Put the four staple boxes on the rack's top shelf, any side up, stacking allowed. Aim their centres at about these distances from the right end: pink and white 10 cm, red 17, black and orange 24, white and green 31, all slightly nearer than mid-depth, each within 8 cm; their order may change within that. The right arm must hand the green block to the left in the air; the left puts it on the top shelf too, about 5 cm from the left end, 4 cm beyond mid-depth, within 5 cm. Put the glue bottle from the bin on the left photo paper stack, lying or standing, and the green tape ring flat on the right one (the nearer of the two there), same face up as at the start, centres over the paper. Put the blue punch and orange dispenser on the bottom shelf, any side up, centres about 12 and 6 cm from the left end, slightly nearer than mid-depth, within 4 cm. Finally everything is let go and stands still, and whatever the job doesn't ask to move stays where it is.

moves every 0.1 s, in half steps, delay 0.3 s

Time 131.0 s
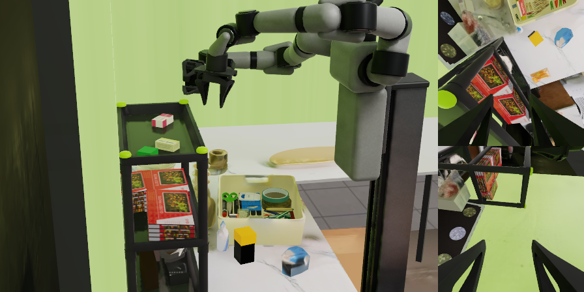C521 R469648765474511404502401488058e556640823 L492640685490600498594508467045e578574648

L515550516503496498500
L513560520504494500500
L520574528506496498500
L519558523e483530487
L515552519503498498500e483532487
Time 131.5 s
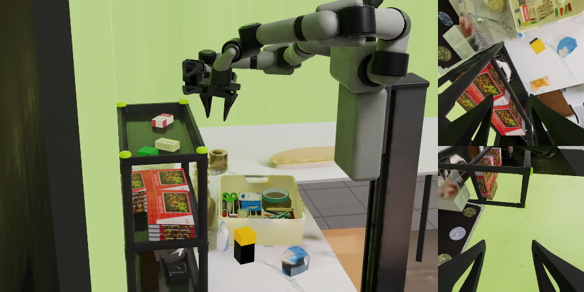C521 R469648765474511404502401488058e556640823 L494652688489599501596511473045e577577647

L511558521503496501500
L515574524506496501500
L516554521
L513552517503500498500
L510560520503496501500
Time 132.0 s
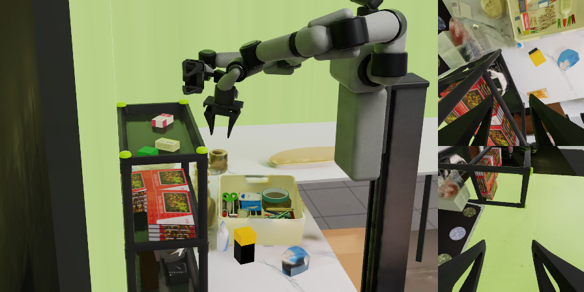C521 R469648765474511404502401488058e556640823 L497664692490599504597511478045e573583645

L514576526504496500500
L519558519e483542492
L515550519503498501500e485544491
L512558523504496502500
L515572524506494501500
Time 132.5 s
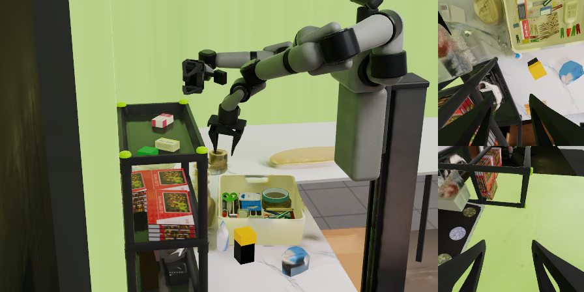C521 R469648765474511404502401488058e556640823 L500681697490599507598511482045e567591645

L514550522
L512552516503498501500
L510560515502494503500
L516574521504494502500
L518554517
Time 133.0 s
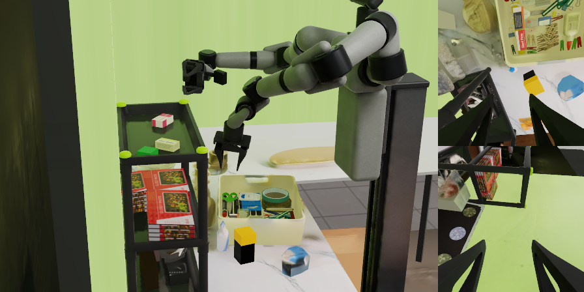C521 R469648765474511404502401488058e556640823 L503694701490599510598511486045e563602644

L512550516503496501500
L508558516502494503500
L515574524504494502500
L515552519e497554502
L513550517503496501500e499556503
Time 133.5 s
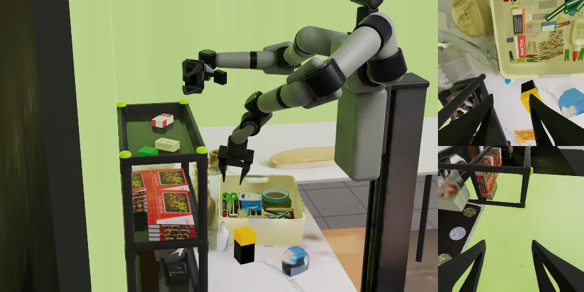C521 R469648765474511404502401488058e556640823 L506707705488599511599513492045e560612645

L515560519504494502500
L515568524504494502500
L512550519
L505538516502496503500
L502536515502496503500
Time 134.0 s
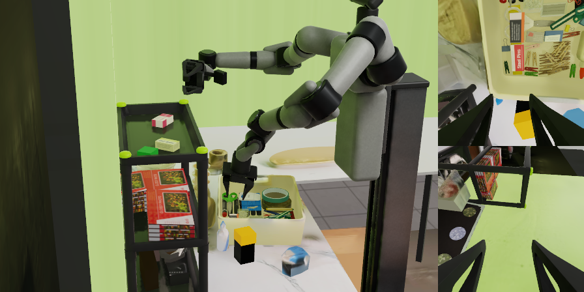C521 R469648765474511404502401488058e556640823 L509722709486598513599514498045e559625647

L505536511501496502500
L503530512
L499522510500498504500
L496516509
L500514507
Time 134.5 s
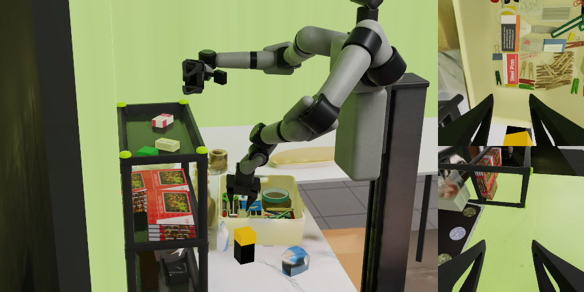C521 R469648765474511404502401488058e556640823 L511732712486598514599514501045e559634649

L496512505502498503500
L496512505
L499512506
L497510507
L497506507
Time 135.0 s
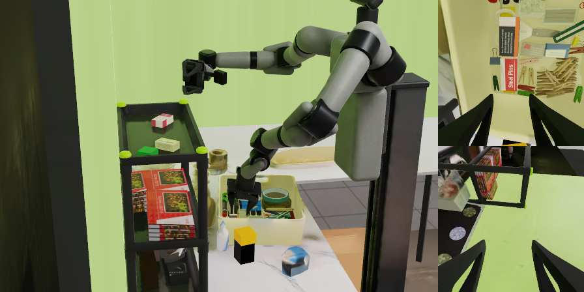C521 R469648765474511404502401488058e556640823 L511736713485598514599515503045e559638651

L496502505
L496500505
L495500503
L495500503
L498500504
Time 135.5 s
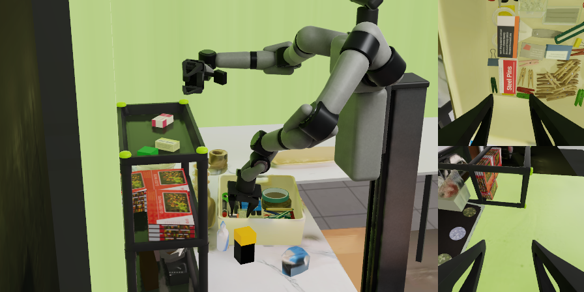C521 R469648765474511404502401488058e556640823 L512738713485598513599515504045e559639652

hold
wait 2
L493520507
L488536510
L489542512500502500500
L498524511
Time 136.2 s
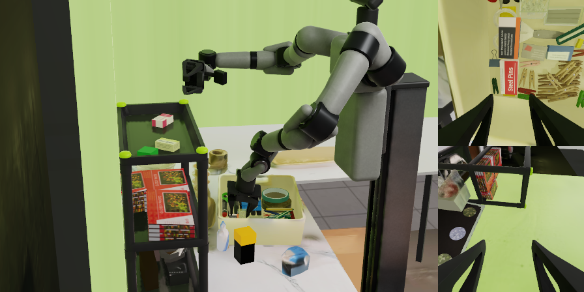C521 R469648765474511404502401488058e556640823 L511738714484598514599516503045e559640652

L498520508
L497522502
L499524498
L501520502
L499514503
